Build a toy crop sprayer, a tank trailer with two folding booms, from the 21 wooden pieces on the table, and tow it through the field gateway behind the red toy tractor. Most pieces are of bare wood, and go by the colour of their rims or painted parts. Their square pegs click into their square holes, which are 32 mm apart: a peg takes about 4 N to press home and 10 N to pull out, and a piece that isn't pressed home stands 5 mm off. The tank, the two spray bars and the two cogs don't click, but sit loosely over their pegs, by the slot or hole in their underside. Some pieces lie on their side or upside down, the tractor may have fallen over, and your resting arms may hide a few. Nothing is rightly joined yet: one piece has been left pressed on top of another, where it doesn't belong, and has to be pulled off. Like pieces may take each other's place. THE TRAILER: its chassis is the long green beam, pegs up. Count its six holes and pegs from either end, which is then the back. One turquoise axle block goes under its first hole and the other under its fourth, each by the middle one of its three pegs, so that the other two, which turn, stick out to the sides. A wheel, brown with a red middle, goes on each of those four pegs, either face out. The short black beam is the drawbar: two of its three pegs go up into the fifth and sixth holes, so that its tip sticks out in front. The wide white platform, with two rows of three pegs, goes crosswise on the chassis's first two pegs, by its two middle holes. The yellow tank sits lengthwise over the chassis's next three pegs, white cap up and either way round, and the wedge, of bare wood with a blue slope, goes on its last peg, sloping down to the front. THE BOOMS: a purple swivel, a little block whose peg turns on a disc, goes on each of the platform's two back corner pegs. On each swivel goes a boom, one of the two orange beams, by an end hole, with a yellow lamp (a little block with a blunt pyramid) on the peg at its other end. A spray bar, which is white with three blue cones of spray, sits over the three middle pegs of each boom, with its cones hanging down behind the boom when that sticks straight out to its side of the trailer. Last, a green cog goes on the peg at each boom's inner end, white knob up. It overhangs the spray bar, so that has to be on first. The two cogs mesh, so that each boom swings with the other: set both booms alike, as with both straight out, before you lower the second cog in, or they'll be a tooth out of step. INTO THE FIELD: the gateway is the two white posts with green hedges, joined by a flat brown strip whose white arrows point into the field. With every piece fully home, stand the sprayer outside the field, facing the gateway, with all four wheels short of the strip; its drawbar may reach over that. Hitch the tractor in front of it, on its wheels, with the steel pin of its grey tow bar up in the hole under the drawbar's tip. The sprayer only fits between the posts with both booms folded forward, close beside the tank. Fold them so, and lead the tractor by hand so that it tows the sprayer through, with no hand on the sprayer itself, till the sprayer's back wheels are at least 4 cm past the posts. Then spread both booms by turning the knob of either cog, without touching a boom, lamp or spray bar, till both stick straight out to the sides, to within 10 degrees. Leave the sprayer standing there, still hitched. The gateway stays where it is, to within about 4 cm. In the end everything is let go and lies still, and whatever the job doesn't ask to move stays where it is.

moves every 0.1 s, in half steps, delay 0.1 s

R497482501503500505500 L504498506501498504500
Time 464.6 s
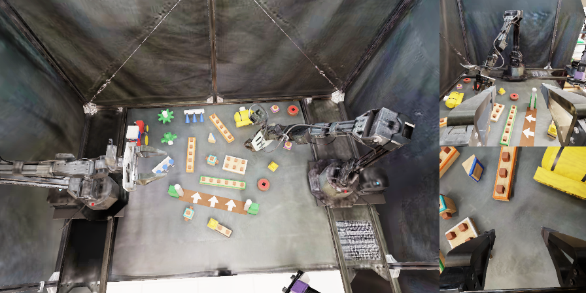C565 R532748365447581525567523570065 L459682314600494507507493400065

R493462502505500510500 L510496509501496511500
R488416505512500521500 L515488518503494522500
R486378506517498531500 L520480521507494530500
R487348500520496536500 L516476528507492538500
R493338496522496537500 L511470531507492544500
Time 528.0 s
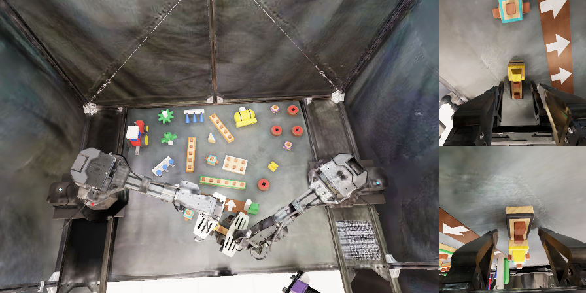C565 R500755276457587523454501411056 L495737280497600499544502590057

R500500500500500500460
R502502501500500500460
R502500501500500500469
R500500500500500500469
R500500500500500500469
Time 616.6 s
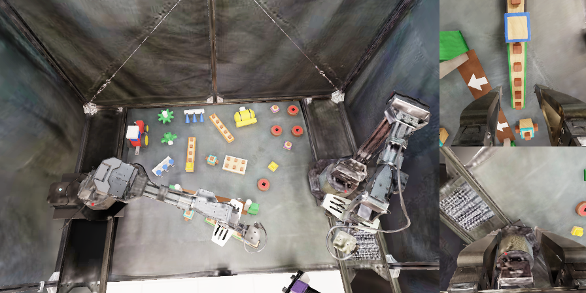C565 R592707280500600499414500551047 L505740276505600497456500410046

L489486503
L499488497
L501492496
L502490494
L503490497
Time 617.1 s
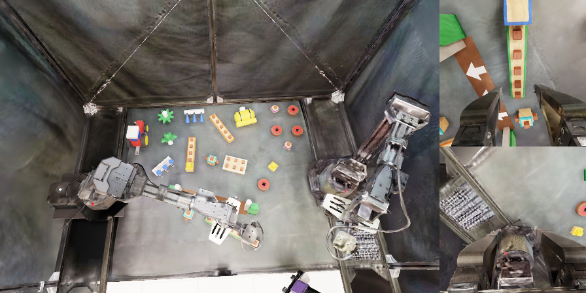C565 R592707280500600499414500551047 L502739278500600500456500410046

L503492497
L502490492
L501494496
L499498496
L499500496
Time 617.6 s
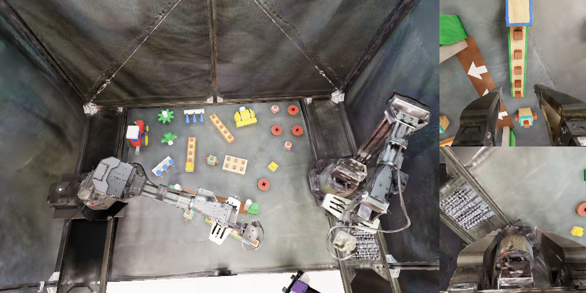C565 R592707280500600499414500551047 L503738277501600500457501410046

hold
hold
hold
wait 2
L499508502497500495511
L497516503496500492511
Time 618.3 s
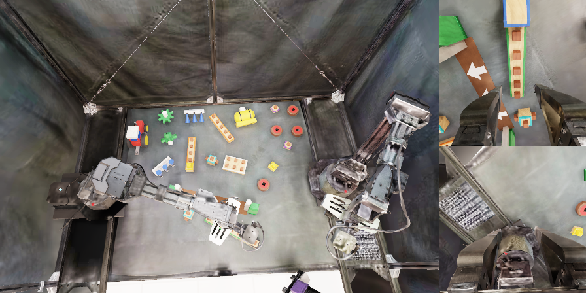C565 R592707280500600499414500551047 L503738277502600500456501410049

L491536508494500487506
L488552511491500482500
L491566508492500487500
L495574509494498494500
L496566511
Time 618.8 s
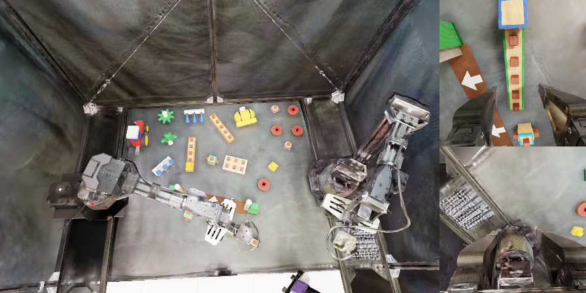C565 R592707280500600499414500551047 L503745276514599494456501410057

L496560511
L493550515502498507500
L491540516502500507500
L489532513502500507500
L489530515502500507500
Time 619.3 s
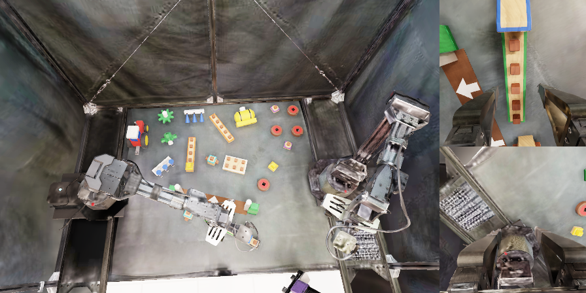C565 R592707280500600499414500551047 L504750275516598493456501410057

L489532515502500507500
L489530515502498507500
L491524514503498505500
L496512507
L497506503
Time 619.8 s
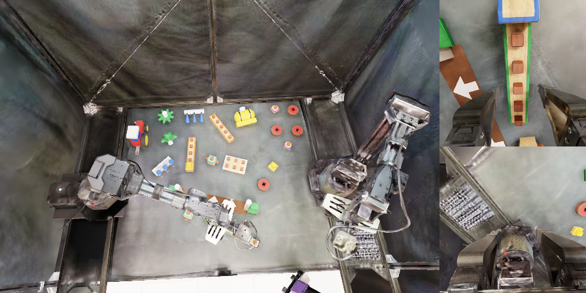C565 R592707280500600499414500551047 L503753277514599494457501410057

L498504499
L500500500
hold
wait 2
L500498500500500500460
L501500498500500500460
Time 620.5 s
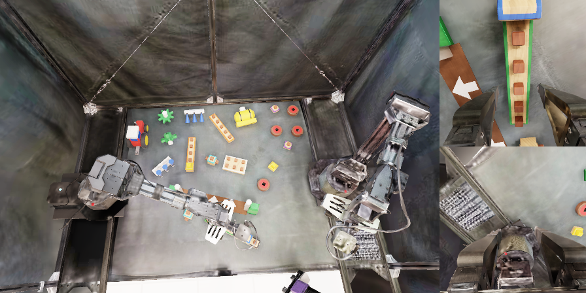C565 R592707280500600499414500551047 L502753277514599494457501410050

L500500500499500502460
L500500500500500500470
L500500500500500500470
L500500500500500500470
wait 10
L500486500
L501470498
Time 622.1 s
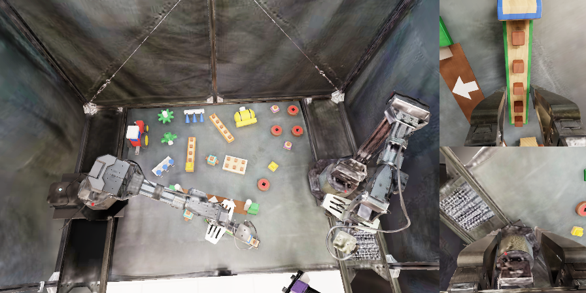C565 R592707280500600499414500551047 L502753277513599494457501410031

L504432499
L509396497
L514352502498496493490
L513326506496492492490
L510340547497462495490
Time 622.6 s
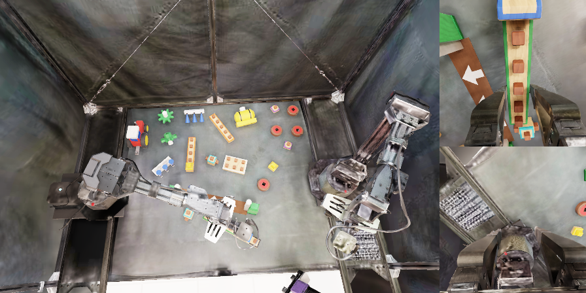C565 R592707280500600499414500551047 L501740278510599495457500410031

L508364585497436497490
L503398614498418499490
L499416628498412499490
L490436621498412499490
L484452621499410502490
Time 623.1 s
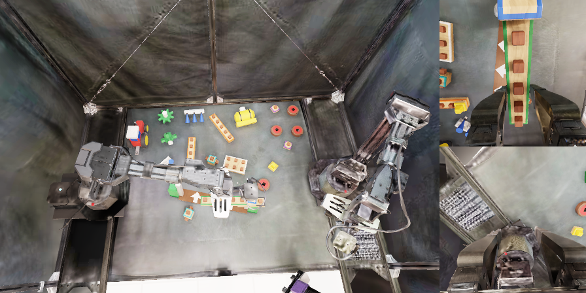C565 R592707280500600499414500551047 L501720296507600498508498400031

L485488619500410500490
L480520613502412501490
L471554608501414503490
L464572604501414503490
L458572596501420503490
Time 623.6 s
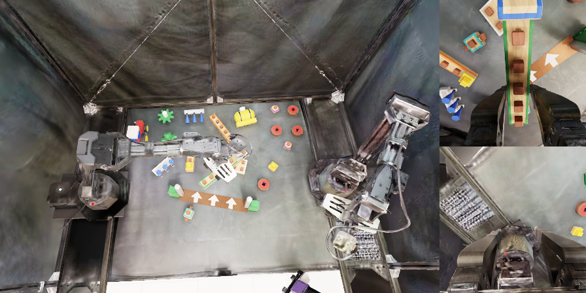C565 R592707280500600499414500551047 L497726322502600501571499430031

L455570586503426503490
L468554555502452501490
L480542529503474499490
L487532508503490499490
L492526499
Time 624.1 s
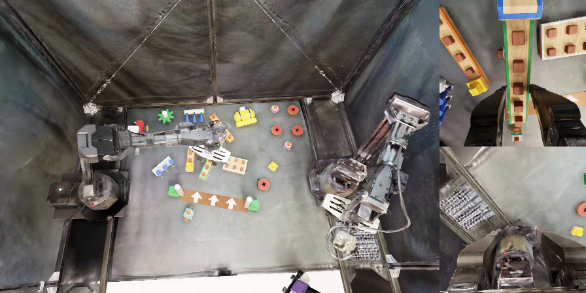C565 R592707280500600499414500551047 L491739336500600502594501466031

L494516498
L496508499
L496506499
L496504501
L496504501
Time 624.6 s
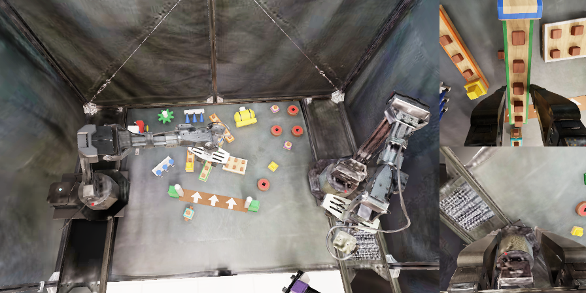C565 R592707280500600499414500551047 L490741336501600502594500466031

L496502501
hold
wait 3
L499504497497502501490
L496512499
L496516499
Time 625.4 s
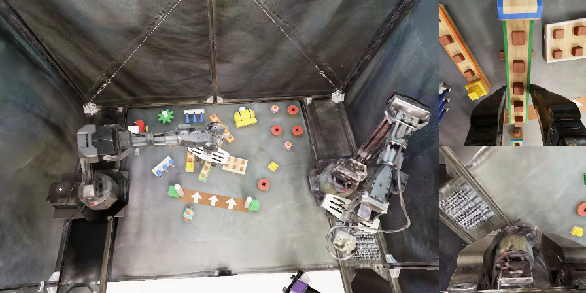C565 R592707280500600499414500551047 L490742336500600502594501467031

L498516499
L497510497
L496508494
L497506495
L499504496
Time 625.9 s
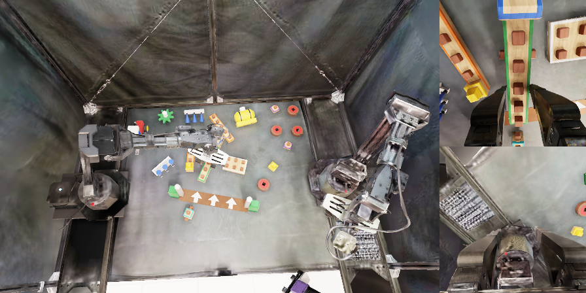C565 R592707280500600499414500551047 L489744336500600502594501467031

L499504496
L499504497
L501504496
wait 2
L501504498
L499506497
L499506497
L501506496
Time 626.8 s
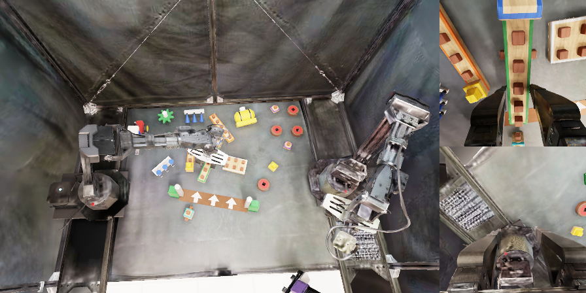C565 R592707280500600499414500551047 L489745336500600502594501467031

L498506499
L499504497
L501504498
hold
hold
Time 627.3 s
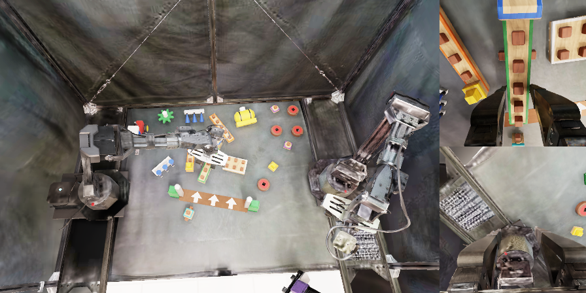C565 R592707280500600499414500551047 L489746336499600502594501467031

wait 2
L498504499
L498508499
L496514501497500501490
L496516501
L492520498497498503490
L491522495498498506490
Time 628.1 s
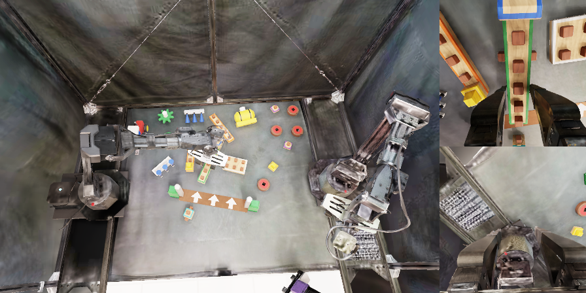C565 R592707280500600499414500551047 L489747335500600501594501466031

L490520497498498506490
L492516499
L492516499
L492518499
L492518499
L497506501499498502490
L504498506501498498490
L503500505
L503500505
L503500505
L501500504
L501500504
L501500504
L501502504
L503500505
L503500505
L501500504
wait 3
L501486503
L501474503
L501458484500510500490
L502442469501522498490
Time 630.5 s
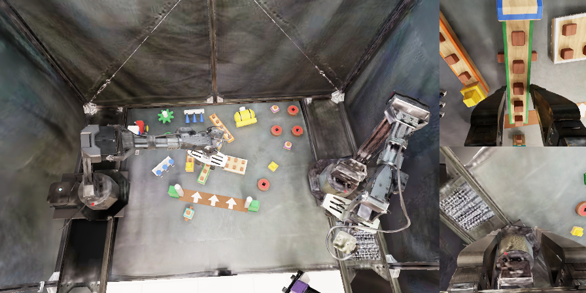C565 R592707280500600499414500551047 L488748335498600501594502466031

L501436433502548494490
L496440402500568494490
L483454385499580496490
L471462383499582497490
L464464390498580499490
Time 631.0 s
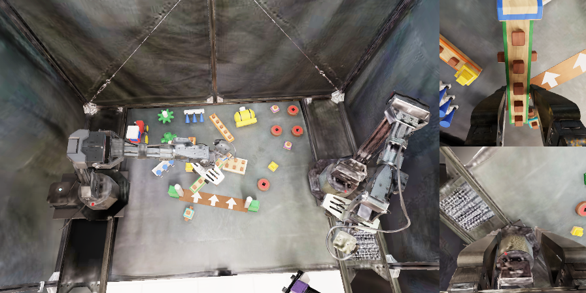C565 R592707280500600499414500551047 L486740318499600501571501429031

L459466394498580499490
L452468400498580499490
L447470403499580497490
L444472406499580497490
L441474409498580499490
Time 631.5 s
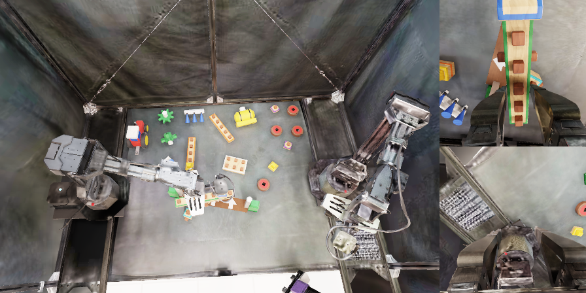C565 R592707280500600499414500551047 L476735296500600501515501401031

L441482422498574499490
L444488433498568499490
L460508460498542499490
L479524481498518499490
L490518497
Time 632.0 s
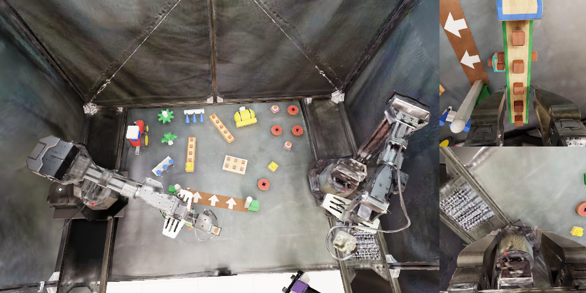C565 R592707280500600499414500551047 L464734282500600500468500405031

L496508501
hold
hold
hold
hold
hold
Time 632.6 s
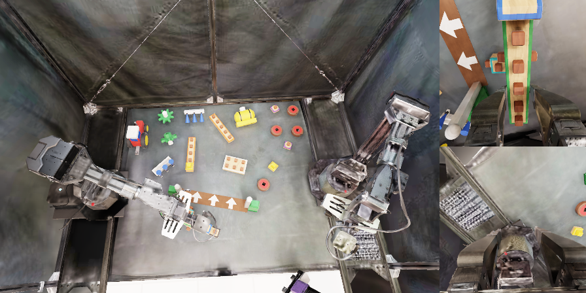C565 R592707280500600499414500551047 L464736282500600500467500406031

hold
L503482499
L507464498
L509474499
L509488497
L509500499
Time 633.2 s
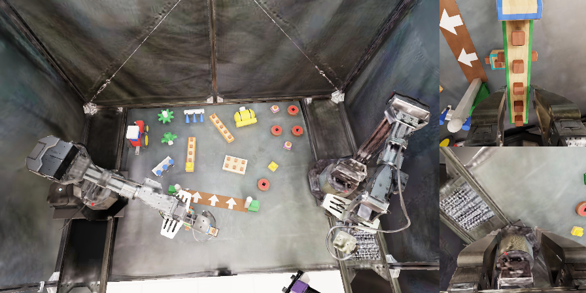C565 R592707280500600499414500551047 L463734282498600501467500406031

L507506498
L502510501
L498512499
L499508502
hold
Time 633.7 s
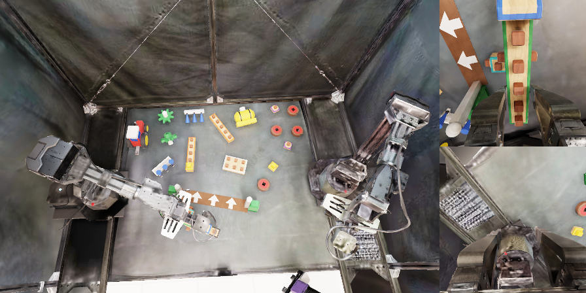C565 R592707280500600499414500551047 L464736282500600500467500406031

hold
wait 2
L514502502
L524502504
L549504503
L568504503
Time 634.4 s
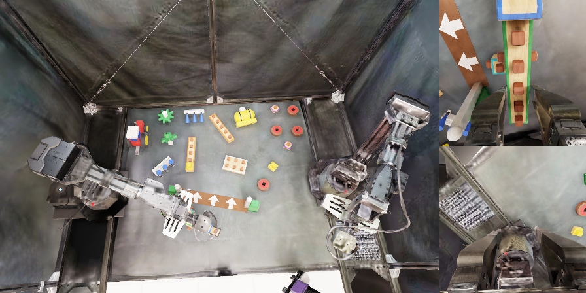C565 R592707280500600499414500551047 L465737282499600500467500406031

L578504504
L583502504
L572506504
L562510503
L537516502
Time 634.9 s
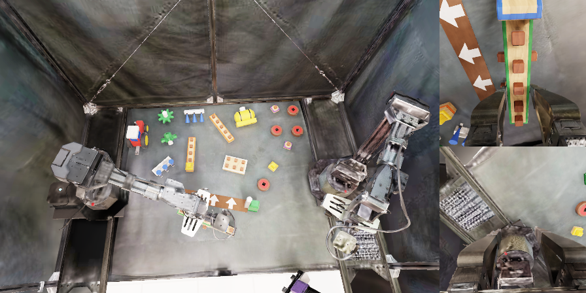C565 R592707280500600499414500551047 L480739284499600500467500406031

L519518500
L509518497
L505520497
L500514500
L500506500
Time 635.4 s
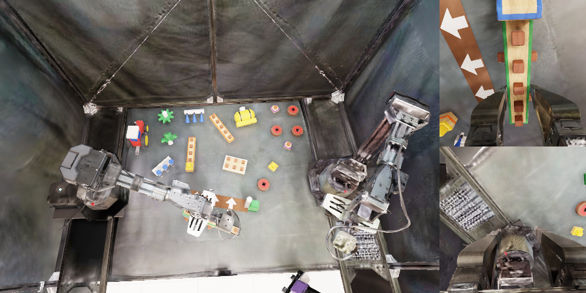C565 R592707280500600499414500551047 L483743284500600500467500406031

hold
hold
L497502501
L496506501
L496506501
L498504499
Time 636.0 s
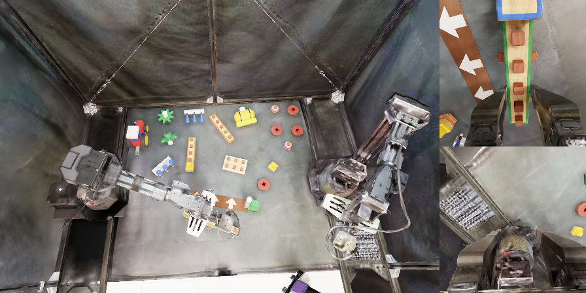C565 R592707280500600499414500551047 L482744284500600500467500406031

hold
hold
L498502499
hold
hold
hold
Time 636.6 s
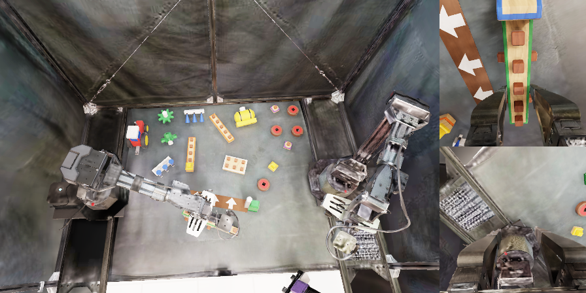C565 R592707280500600499414500551047 L482745284500600500467500406031

L500502500
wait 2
L499504497
L501506498
L501504503
L502504501
L500506500
L500506500
L502504501
L500504500
hold
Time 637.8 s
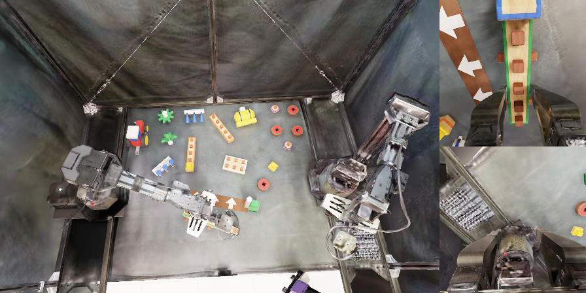C565 R592707280500600499414500551047 L482746284500600500467500406031

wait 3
L502502501
L502506501499500497490
L500512500
L496518499
L496520499
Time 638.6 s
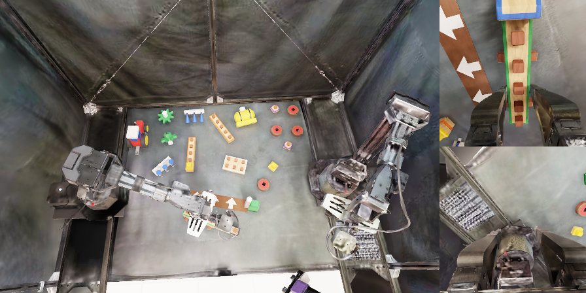C565 R592707280500600499414500551047 L482747284501600500467500406031

L496524499
L494520498
L498518499
L498518499
L498520499
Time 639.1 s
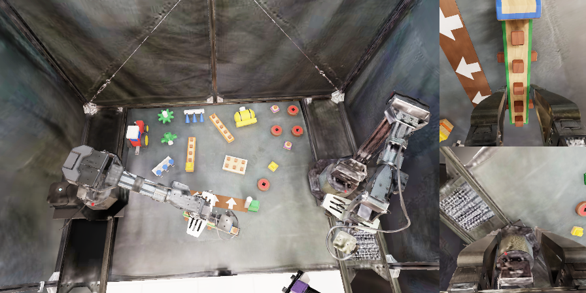C565 R592707280500600499414500551047 L482748284502600500467500406031

L496520499
L500508500
L502498501
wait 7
R487508500501508498518
R472514501500516500518
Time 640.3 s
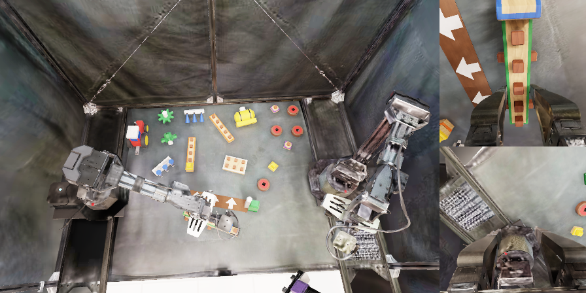C565 R592707280500600499414500551050 L482748284501600500467500406031

R441530508500532500510
R419544516500544500500
R403560534501556498500
R395566546501560498500
R399570560501562498500
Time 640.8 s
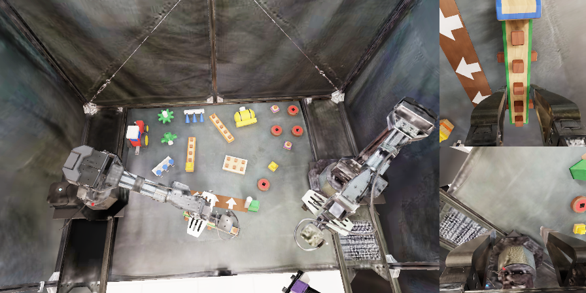C565 R577714282500600499432501573064 L482748284501600500467500406031

R404570570500560500500
R415570582500558500500
R422568590500558500500
R434568599500558500500
R443570605500556500500
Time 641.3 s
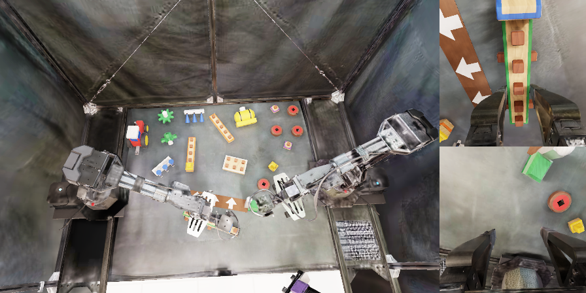C565 R556729297499600499471501596064 L482748284501600500467500406031

R456564603500552500500
R468560599500548500500
R484544577501536498500 L500486500
R492532556501526498500 L500470500
R500518527500512500500 L503436499
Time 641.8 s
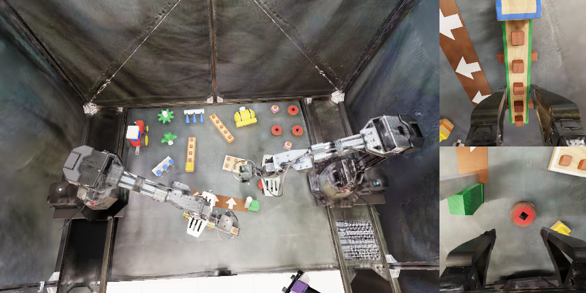C565 R547741317499600499506501600064 L482747284500600500467500406031

R505510512 L509404497
R507504504 L512360495499500491490
R506502502 L512332495497500491490
R506502502 L525322483486490479490
R508502502 L538326468475482467490
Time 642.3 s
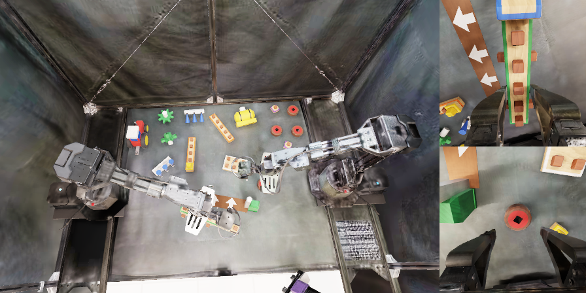C565 R547743319499600499509501600064 L482728284498600500467499406031

R503500503 L558338458459470451490
L569346451450462442490
L574342454443458437490
L571332456441458437490
L560322469439458440490
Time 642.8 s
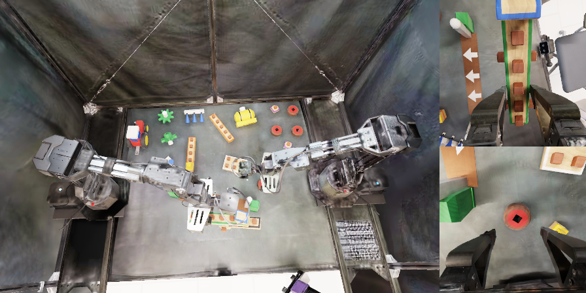C565 R547743319499600499510501600064 L495699275534590473487476404031

L550316476438460444490
L537312491439460447490
L528312499439464449490
L513312513440466451490
L504316520441468456490
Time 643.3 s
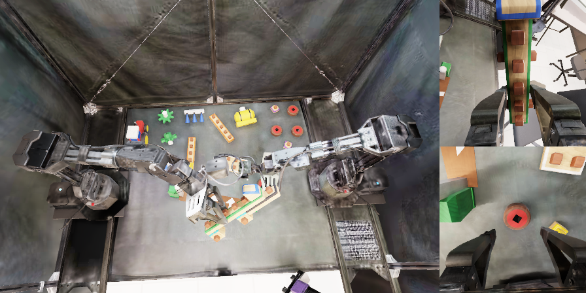C565 R547743319499600499510501600064 L505663272572554457499438421031

L496374518461478471490
L493430508483490482490
L493468502494498492490
L492478499498500493490
L490476499498500493490
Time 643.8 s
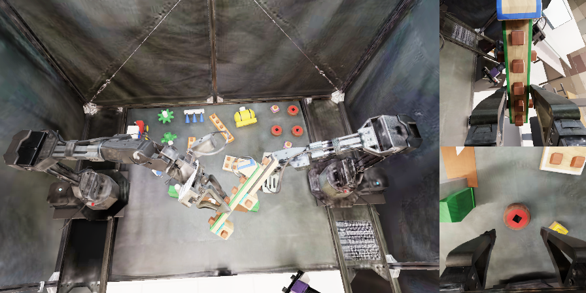C565 R547743319499600499510501600064 L506647274584534457497424436031

L491480501498500493490
L492482499
L496492501
hold
hold
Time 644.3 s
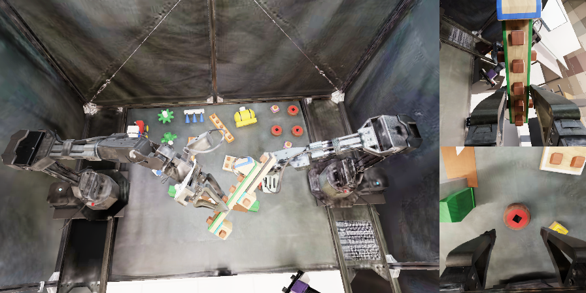C565 R547743319499600499510501600064 L505644274585531456495423436031

hold
hold
L495446515480490489490
L490390530459480476490
L479354546445474468490
L472346554442474464490
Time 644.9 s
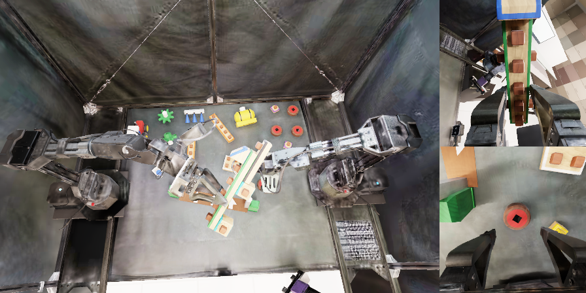C565 R547743319499600499510501600064 L504633278590517459492415448031

L465358562442476466490
L461364569441476468490
L503438589451470482490
L545506601463466497490
L578572603476466509490
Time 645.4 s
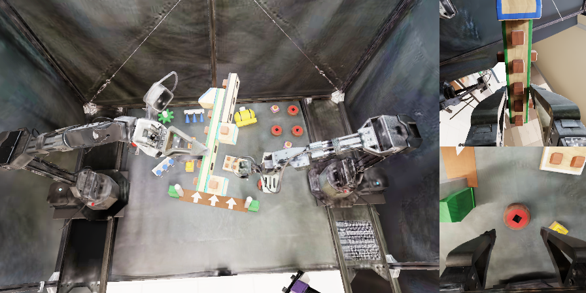C565 R547743319499600499510501600064 L497606293596481479477404483031

L592604599487466515490
L591618597491468516490
L584622599493468517490
L575624600493470515490
L568624602494470513490
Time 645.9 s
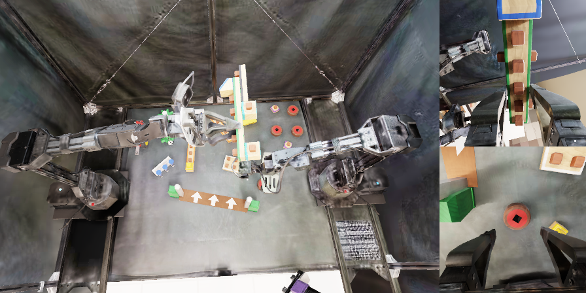C565 R547743319499600499510501600064 L513625315599487506488401490031

L559630603494472511490
L551630601496474511490
L541632601501476509490
L536636596499478508490
L525636592500480506490
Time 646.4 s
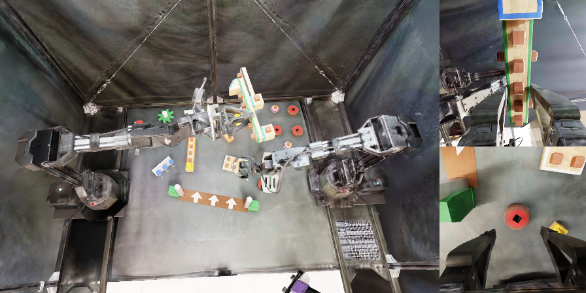C565 R547743319499600499510501600064 L524650338596494527496400495031

L519640590500482506490
L510642585498486506490
L503644581497490503490
L494650570495494503490
L487652559493498502490
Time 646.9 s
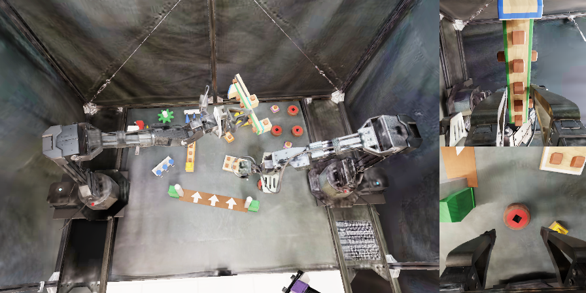C565 R547743319499600499510501600064 L526680358592498539498400498031

L488656538495502503490
L491660522495504503490
L494656504
L497646495
L501612492
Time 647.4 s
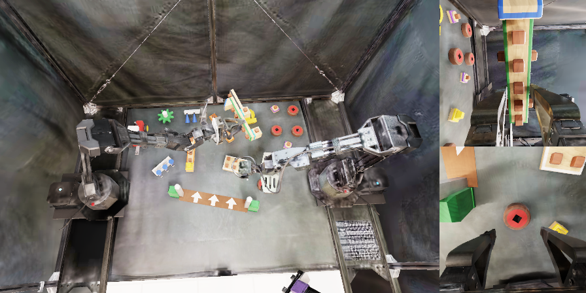C565 R547743319499600499510501600064 L523712366592500540499400502031

L501582492
L500546494
L500522494
L499512496
L499510496
